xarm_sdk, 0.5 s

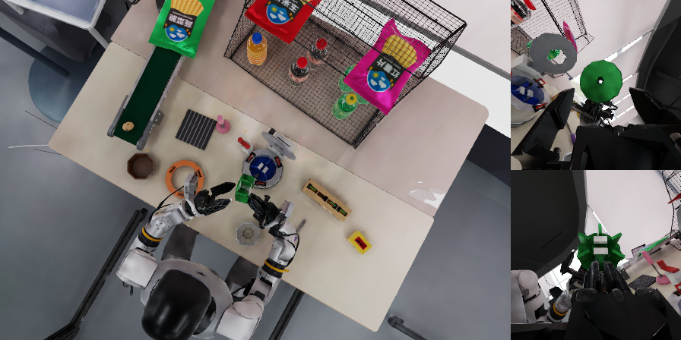R 281 -11 182, 22 85 48, 85 8 -53, 5. L 265 35 193, 72 -63 31, -51 -16 85, 81. Camera 263 -42 1268, 8 4 -100, 47 -88 0
right.set_servo_cartesian([280.8, -11.4, 181.6, -47.9, -44.8, -46.8])
right.set_gripper_position(51)
left.set_servo_cartesian([265.5, 35.4, 193.1, 69.9, -25.7, 57.8])
left.set_gripper_position(843)

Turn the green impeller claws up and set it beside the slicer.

right.set_servo_cartesian([296.0, 41.3, 131.3, -104.8, -50.7, -6.4])
right.set_gripper_position(0)
left.set_servo_cartesian([277.2, 129.9, 173.2, 104.3, -55.1, 49.8])
left.set_gripper_position(850)
